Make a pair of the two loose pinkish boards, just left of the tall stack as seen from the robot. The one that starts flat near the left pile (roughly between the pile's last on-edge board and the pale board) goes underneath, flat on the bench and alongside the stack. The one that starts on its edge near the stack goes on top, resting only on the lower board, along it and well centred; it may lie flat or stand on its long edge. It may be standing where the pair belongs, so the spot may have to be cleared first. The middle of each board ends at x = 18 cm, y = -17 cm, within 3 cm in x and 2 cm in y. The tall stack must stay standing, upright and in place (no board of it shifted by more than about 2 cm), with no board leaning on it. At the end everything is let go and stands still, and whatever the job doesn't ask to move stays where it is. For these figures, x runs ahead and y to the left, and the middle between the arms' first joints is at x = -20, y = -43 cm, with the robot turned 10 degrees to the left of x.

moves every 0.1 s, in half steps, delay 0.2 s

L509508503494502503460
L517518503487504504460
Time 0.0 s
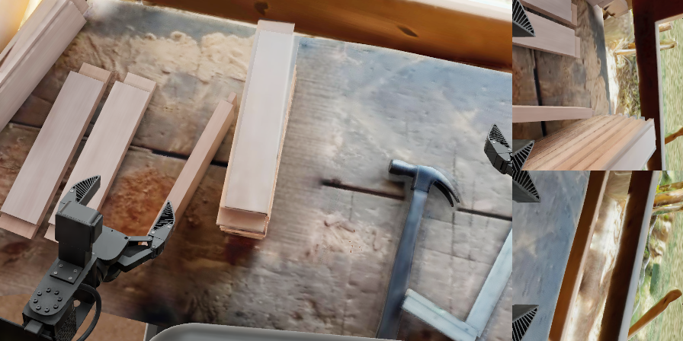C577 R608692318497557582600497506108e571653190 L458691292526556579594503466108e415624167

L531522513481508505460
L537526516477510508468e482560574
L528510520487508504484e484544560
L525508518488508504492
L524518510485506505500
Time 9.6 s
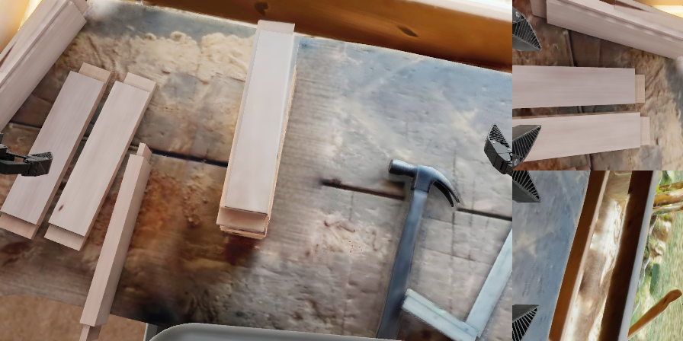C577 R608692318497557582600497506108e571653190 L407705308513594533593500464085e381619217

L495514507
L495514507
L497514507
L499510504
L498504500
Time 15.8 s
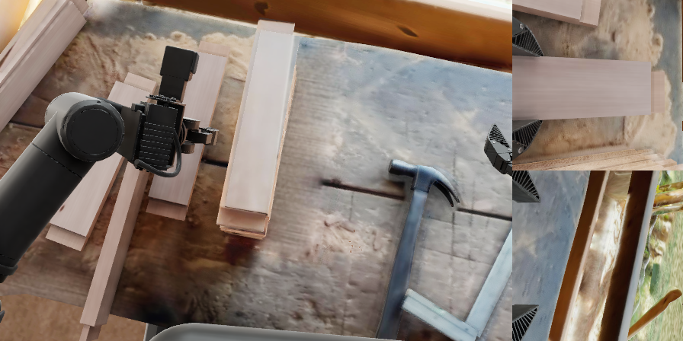C577 R608692318497557582600497506108e571653190 L471724323507594533597501477070e416645245

L507510503
L505510503
L507508505
L505506505
L507500505
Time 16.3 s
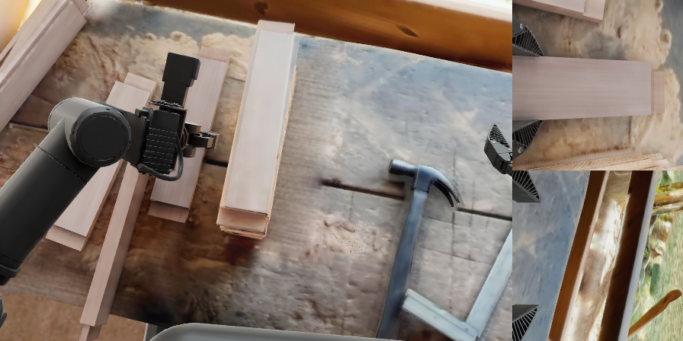C577 R608692318497557582600497506108e571653190 L471729322507594533597501477070e416646245

L507496505
L507496503
L505496503
L505496503
L505498503
L505498503
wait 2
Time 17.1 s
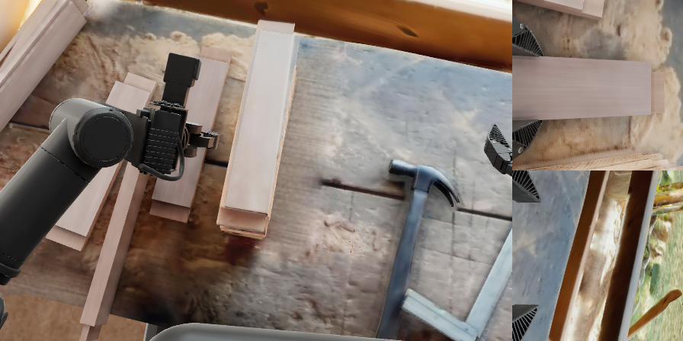C577 R608692318497557582600497506108e571653190 L472729323508594533597500477070e417646245

hold
hold
L498498500500498500515
L498498500500498500515
L502498500500500498513
L501502494500500500505
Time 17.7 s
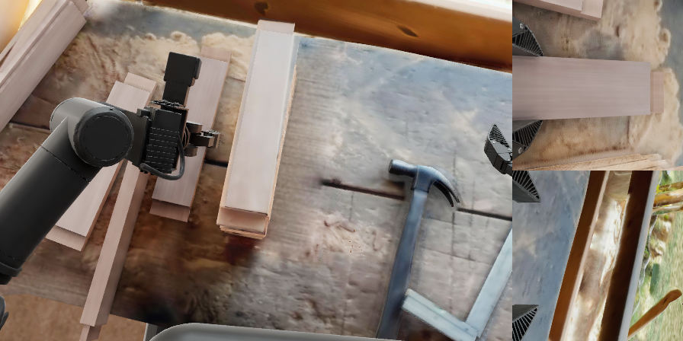C577 R608692318497557582600497506108e571653190 L472729323507594534597500478074e417646245

L497482496
L497462496
L498428502
L498406500
L493396493502502498471
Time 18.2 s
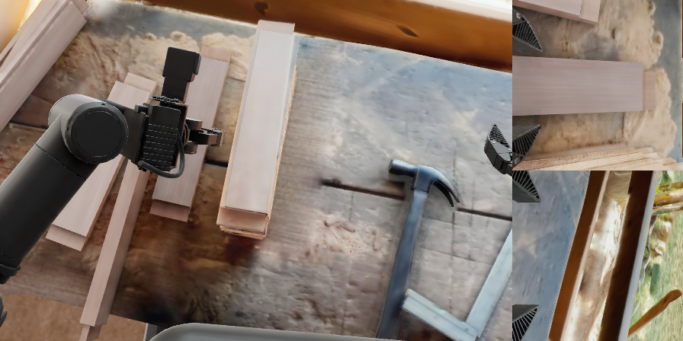C577 R608692318497557582600497506108e571653190 L472723323507594533597500478084e416645245

L487398484502502500471
L473438462504500499478
L468478444506500497493
L460498432
L462500431504500501500e442478433
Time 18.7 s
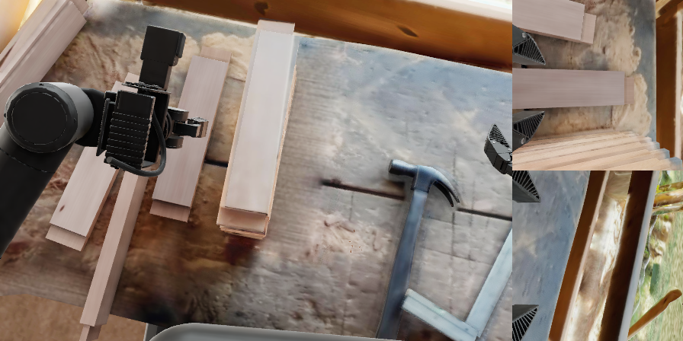C577 R608692318497557582600497506108e571653190 L469701317509593535597499477056e411644241

L465504433e442472429
L462508429502500500500
L474504456
L474504452502500502500
L468502444504500499500
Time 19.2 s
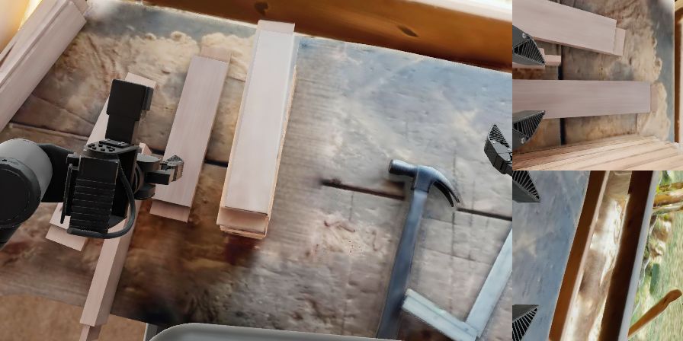C577 R608692318497557582600497506108e571653190 L461701302510592538597499477055e398638224

L462508429502500500500
L472506454
L476506451500500500500
L468502444504500499500
L462506427502500502500
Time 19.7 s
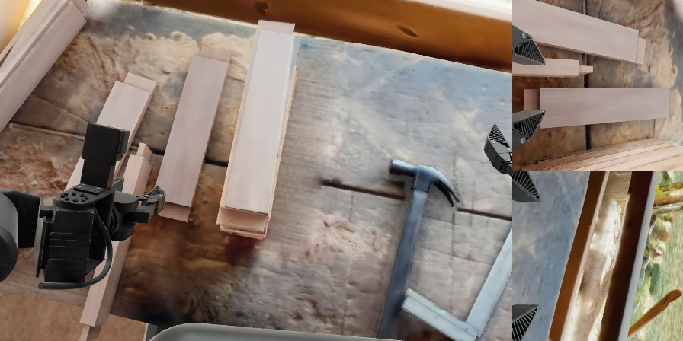C577 R608692318497557582600497506108e571653190 L454702290510591541597499477055e391631210

L475506449
L476506451500500500500
L472502454
L472506444500500500500
L479504457
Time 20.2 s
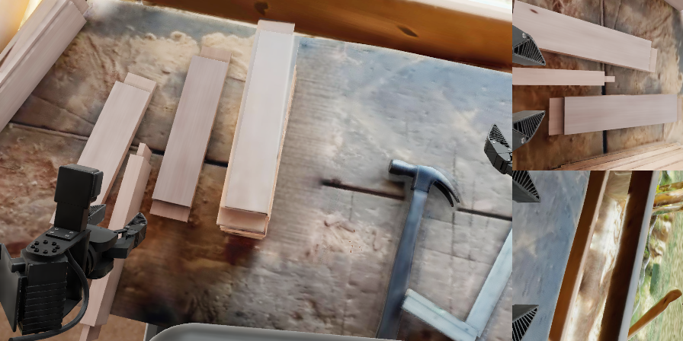C577 R608692318497557582600497506108e571653190 L448702278511589545597500477055e386619196

L484504464
L488502474500498500500
L489500480
L490502479
L491502483502500502500
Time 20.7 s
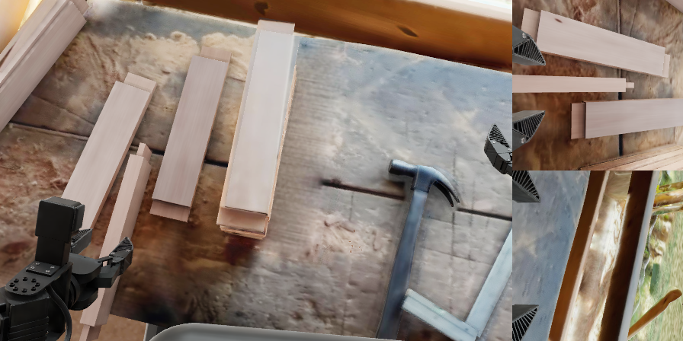C577 R608692318497557582600497506108e571653190 L443703270511588546597499478055e385610187

L491500485
L495502481
L493500485
L494500489
L497500494
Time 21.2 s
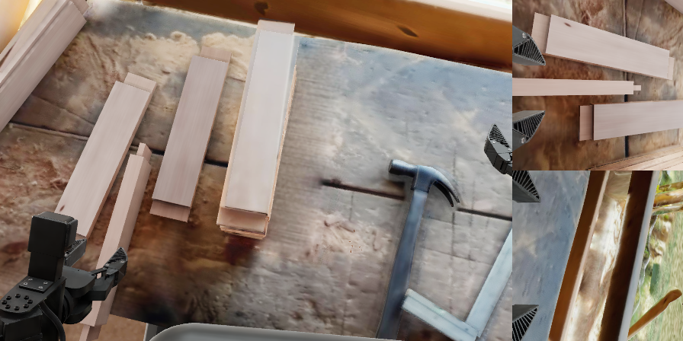C577 R608692318497557582600497506108e571653190 L441703266510588547597500478055e385605183

hold
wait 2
L501514508
L505530515
L506538521
L506538521
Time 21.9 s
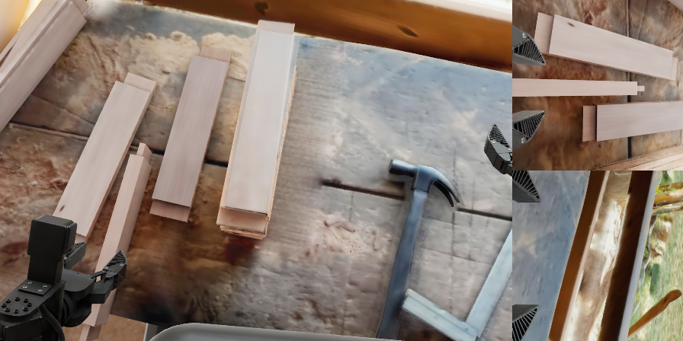C577 R608692318497557582600497506108e571653190 L441705266510588546598500478055e386606183

L505532519
L505526515
L504520512
L501516508
L501514508
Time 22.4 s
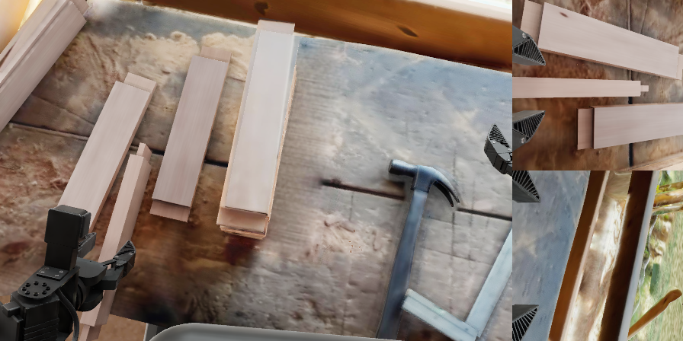C577 R608692318497557582600497506108e571653190 L442714271510588547598500478055e387614187

L501514508
L503514508
L503514506
L503512506
L501506504500502498460
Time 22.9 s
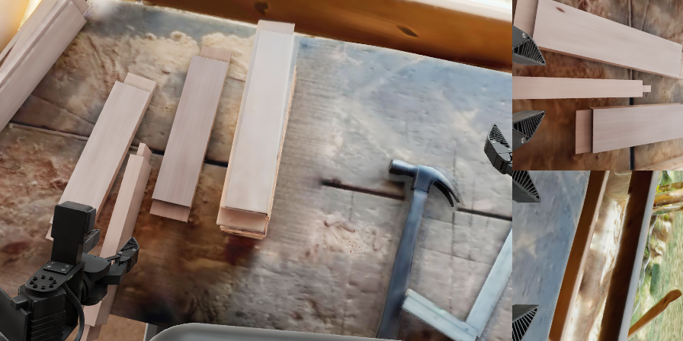C577 R608692318497557582600497506108e571653190 L442717272510588546598500478055e388617189

L500502502500502498460
L496500501500500502460
L498502498500500502473
L500502498500500500476
L500500498500500500476
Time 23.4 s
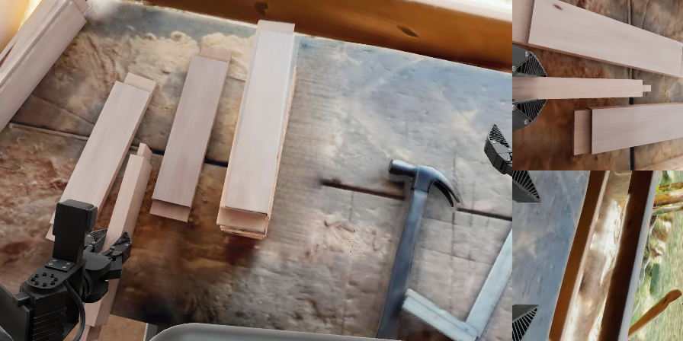C577 R608692318497557582600497506108e571653190 L443718273511588547597500477024e388617190

L500500498500500500476
L500482498
L500462500
L512436522
L519422541
L531440566
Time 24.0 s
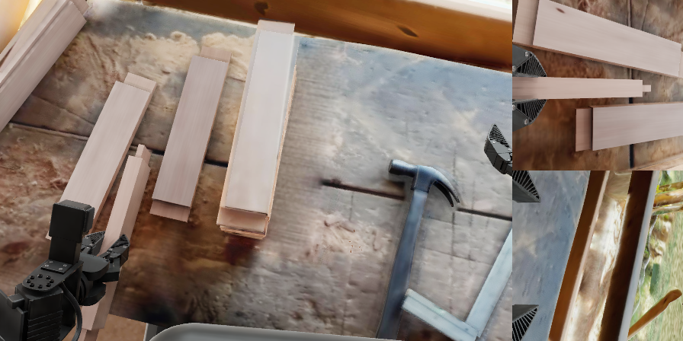C577 R608692318497557582600497506108e571653190 L443713272511589545597500477024e387617190

L535468577506500499490
L539482577
L539486577
L541488576
L541490576e540562560
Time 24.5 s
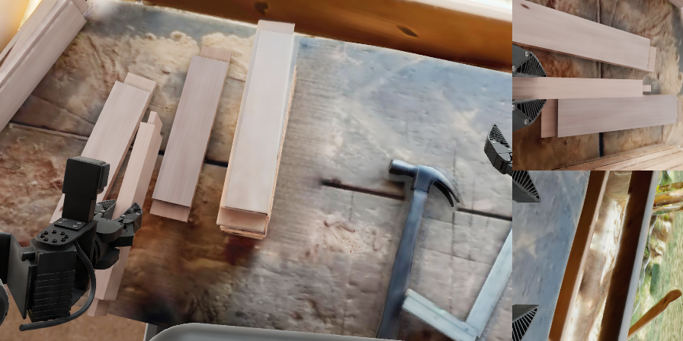C577 R608692318497557582600497506108e571653190 L450705285511589545597500477024e390626200

L541492574e545558562
L541490576
L541488574
L541488574
L540490572
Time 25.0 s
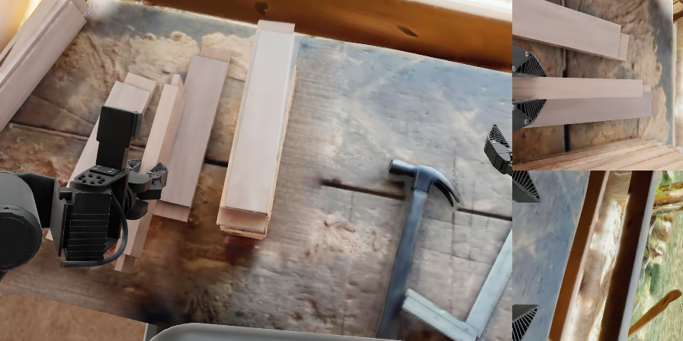C577 R608692318497557582600497506108e571653190 L459704301511588545597500477024e399639216

L540490572
L537500567
L532506558
L526508546
L522504537
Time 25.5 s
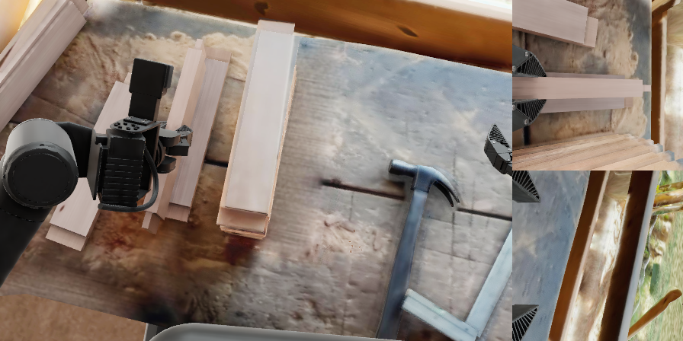C577 R608692318497557582600497506108e571653190 L468705317511588546597500477024e409646231

L515500528
L507506517
L504512510
L503512506
L501510506
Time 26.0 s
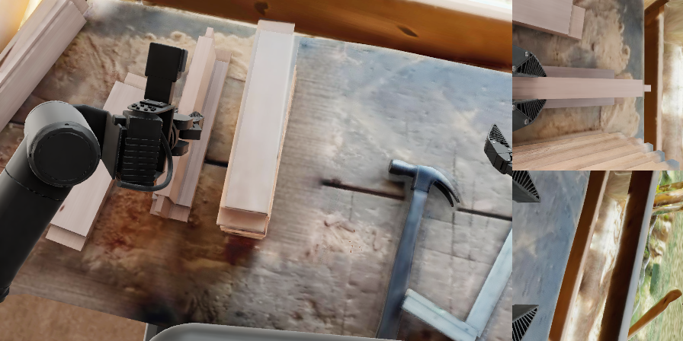C577 R608692318497557582600497506108e571653190 L472708323511588546597500477024e413647236

L501510504
L501510504
L499512504
L499506504
hold
